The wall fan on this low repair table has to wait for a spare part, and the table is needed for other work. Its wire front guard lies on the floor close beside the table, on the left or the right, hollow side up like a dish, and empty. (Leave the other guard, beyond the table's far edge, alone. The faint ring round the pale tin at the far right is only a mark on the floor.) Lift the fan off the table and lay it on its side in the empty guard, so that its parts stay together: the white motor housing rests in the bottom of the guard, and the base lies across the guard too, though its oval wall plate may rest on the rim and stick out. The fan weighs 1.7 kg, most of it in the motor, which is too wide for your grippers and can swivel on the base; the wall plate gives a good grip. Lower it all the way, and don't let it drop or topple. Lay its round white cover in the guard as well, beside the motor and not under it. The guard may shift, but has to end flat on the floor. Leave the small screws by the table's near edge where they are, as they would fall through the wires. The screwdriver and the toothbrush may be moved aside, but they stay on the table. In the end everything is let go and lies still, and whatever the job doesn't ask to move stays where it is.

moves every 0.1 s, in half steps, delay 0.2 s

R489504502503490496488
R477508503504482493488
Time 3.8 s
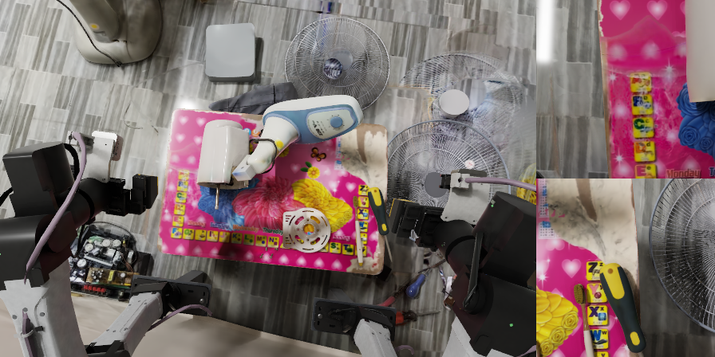C583 R565652253507587549599500486094 L425656269510590543598497482094

R464508507507468487494
R452502506512458482500
R446500505515452479500
R443502507515450477500
R443504507515450477500
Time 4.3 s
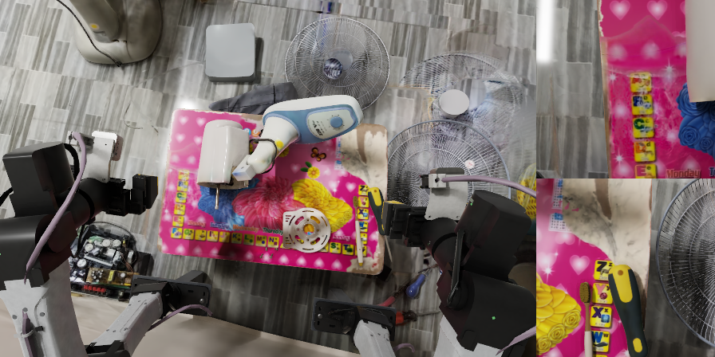C583 R559656254504586551600496500082 L425656269510590543598497482094

R445506507513450476500
R446508505513450476500
R445506507513448476500
R446506505513448476500
R445506507515448477500
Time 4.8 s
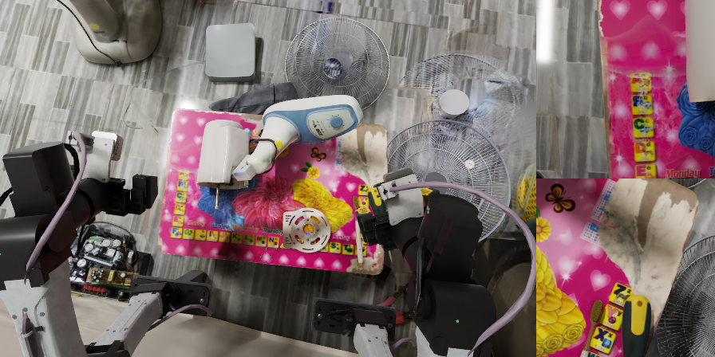C583 R548659256496582557593483531082 L425656269510590543598497482094

R446506505515448477500
R446506505515448477500
R446506505515448477500
R444506505515448477500
R444506505515448477500
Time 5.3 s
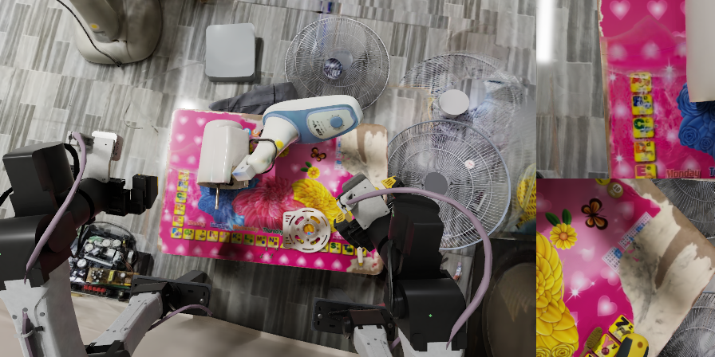C583 R537663258488579560576469558082 L425656269510590543598497482094

R443504507515448479500
R443506507515448479500
R441508508515448479500
R439514508513446478500
R439516508511446478500
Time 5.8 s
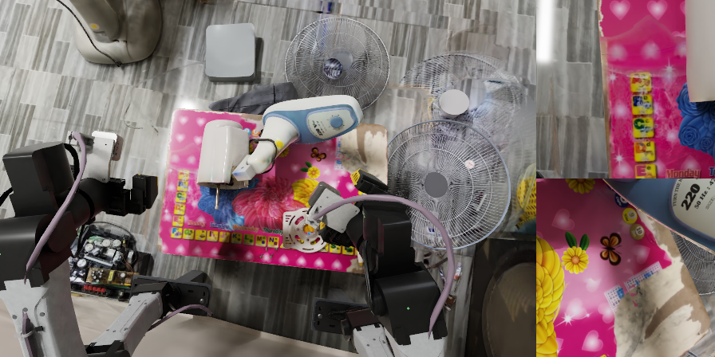C583 R526665260479577560549455575082 L425656269510590543598497482094

R437516507510446480500
R435516507512446480500
R436516505512444482500
R436516505512444482500
R436516505512444482500
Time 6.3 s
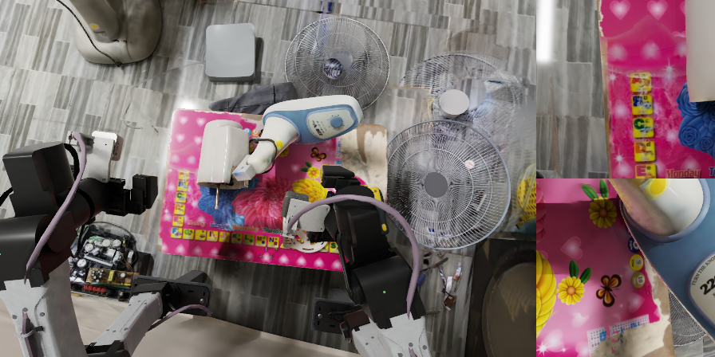C583 R516669262471577557517446582082 L425656269510590543598497482094

R434514505512444480500
R451506502509458488500
R454500505510460490500
R454492507512462492500
R449488508514462493500
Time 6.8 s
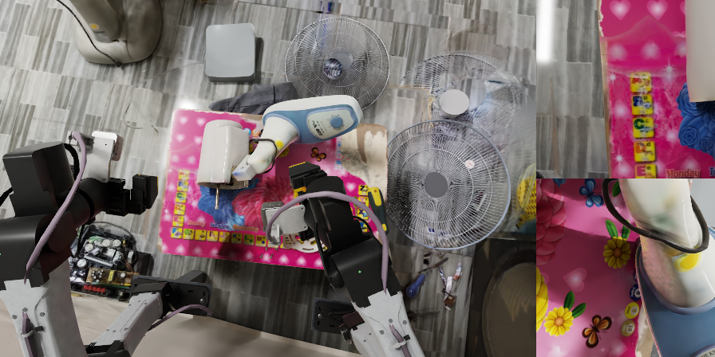C583 R507675262466580549485444581082 L425656269510590543598497482094

R460480508513472497500
R463474509513474499500
R465474509512476500500
R463478509512476500500
R464480507510476500500
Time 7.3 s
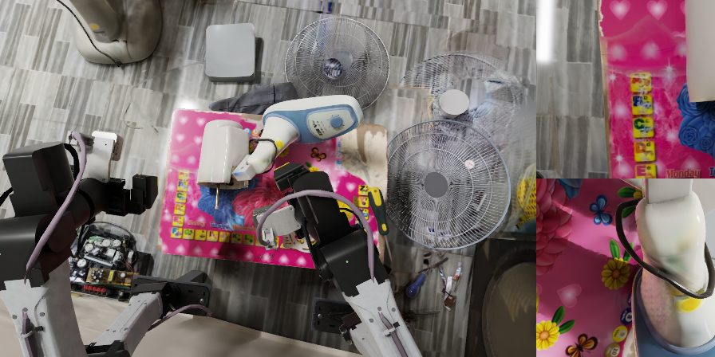C583 R502677263463582545469444577082 L425656269510590543598497482094

R463478509510476500500
R463476509510478500500
R470476506510482502500
R474474505509486506500
R479474504507490506500
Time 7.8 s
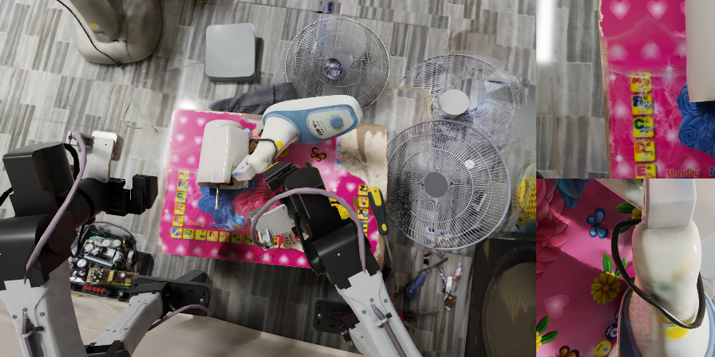C583 R499678263462582542459444572082 L425656269510590543598497482094

R481474504507492508500
R480474506507494508500
R480474506507494508500
R483478505505494505500
R489488502504496503500
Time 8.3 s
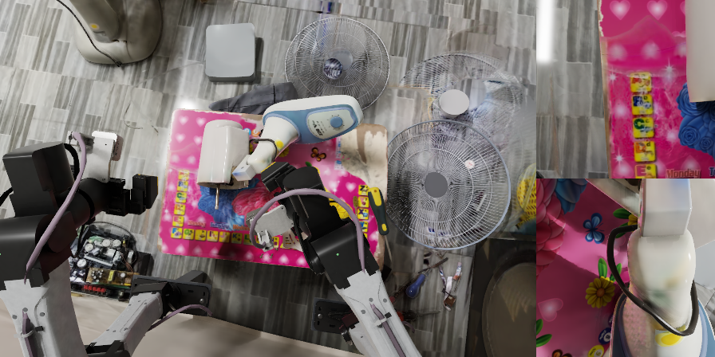C583 R497677264460582542457443570082 L425656269510590543598497482094

R496496501
hold
hold
hold
R482518508502500498486
R463538519502500498486
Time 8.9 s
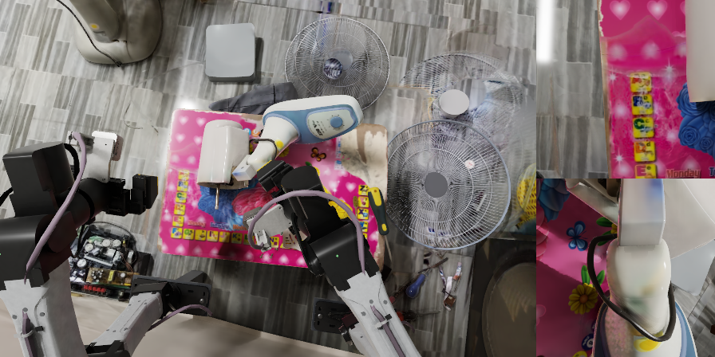C583 R496675264458580543456441568082 L425656269510590543598497482094

R455562521501500494493
R459582520496506491500
R479572512494508489500
R483572515494510491500
R479574522498510491500
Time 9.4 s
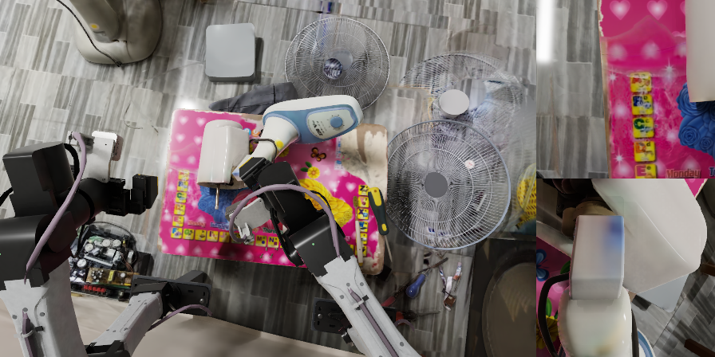C583 R485680269454577545454436562068 L425656269510590543598497482094

R487570516496510491500
R494576511492510490500
R497566516493510492500
R495564515495508493500
R498560510493508492500
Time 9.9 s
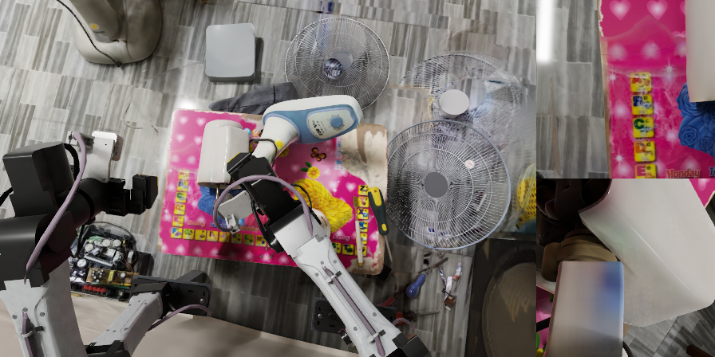C583 R478689274456577547454436561068 L425656269510590543598497482094

R503552507493508492500
R505546505493508492500
R505542505495508495500
R505536505497506495500
R507534504497506495500
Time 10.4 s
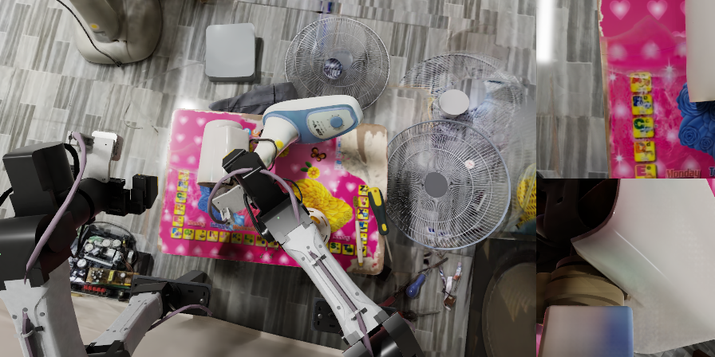C583 R475696277457578546453437562068 L425656269510590543598497482094

R507536504495506495500
R507538504495506495500
R508534502495506495500
R511526498495506495500
R511520496497506495500
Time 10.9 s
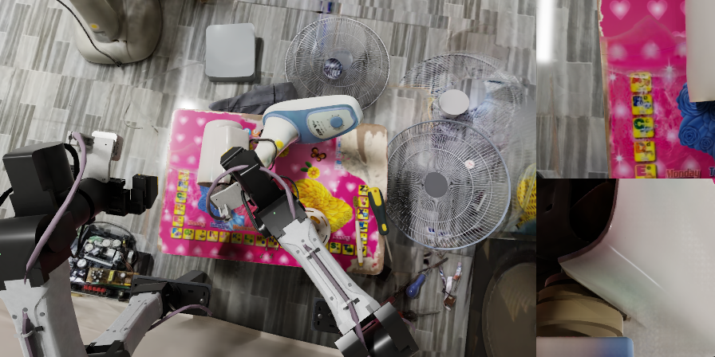C583 R473699279457578546453437562068 L425656269510590543598497482094

R511518496497506495500
R511518496497506495500
R513518497497506495500
R511518496497506495500
R509518496496504497500
